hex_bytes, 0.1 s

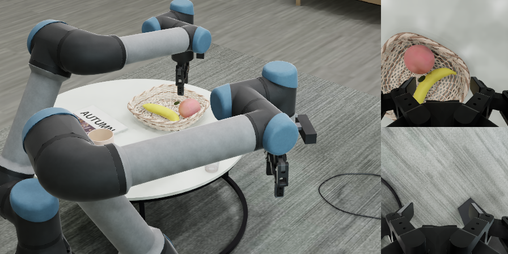R 200 865 1230, 3 100 0, 10 0 -99, 85. L -26 964 1936, 0 100 0, -14 0 -99, 85. Camera 1120, 0 50 87, 100 0 0

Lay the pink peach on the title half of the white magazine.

8008008008008008000038107A781480A80D80D001
